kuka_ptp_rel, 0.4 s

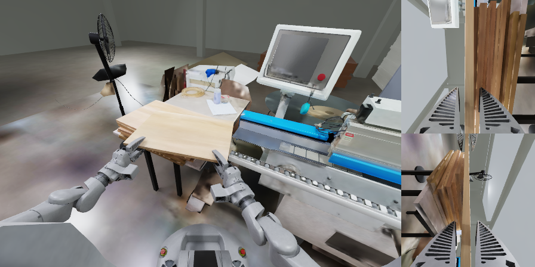R joints -100 -22 -27 -97 -76 -7 -17, 310 -44 146, 93 38 0, 0 0 100, 44. L joints 76 50 36 -64 45 -18 37, 407 308 146, 93 -37 0, 0 1 -100, 44. Base. Camera -225 26 665, 81 -1 -59, 0 -100 1

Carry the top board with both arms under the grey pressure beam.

R: PTP_REL {A1 0.00, A2 0.00, A3 -0.02, A4 0.05, A5 0.06, A6 0.01, A7 0.02}
R: GRIP(0.0)
L: GRIP(0.0)
